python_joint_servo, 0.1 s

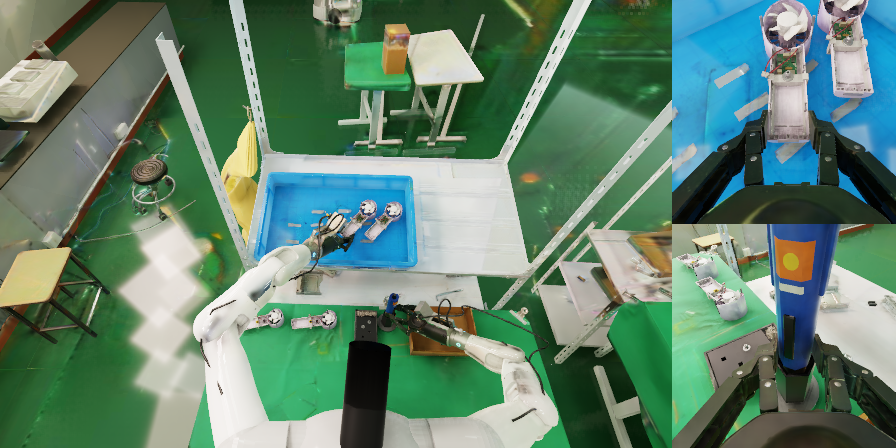R joints 59 -43 -48 40 -25 -62 -28, 495 -169 110, 56 74 -37, 80 -60 0, 34. L joints -113 66 71 -69 112 45 -92, 708 -10 312, 68 -50 -54, -63 -77 -9, 40. Camera -78 49 1335, 63 -1 -78, -1 -100 1
right.servo_j([1.038, -0.743, -0.831, 0.692, -0.439, -1.078, -0.493])
right.gripper.move(0.034)
left.servo_j([-1.972, 1.153, 1.242, -1.208, 1.956, 0.782, -1.600])
left.gripper.move(0.040)

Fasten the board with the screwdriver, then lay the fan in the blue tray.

right.servo_j([1.039, -0.746, -0.831, 0.685, -0.442, -1.084, -0.498])
right.gripper.move(0.000)
left.servo_j([-1.969, 1.157, 1.242, -1.207, 1.958, 0.778, -1.599])
left.gripper.move(0.000)
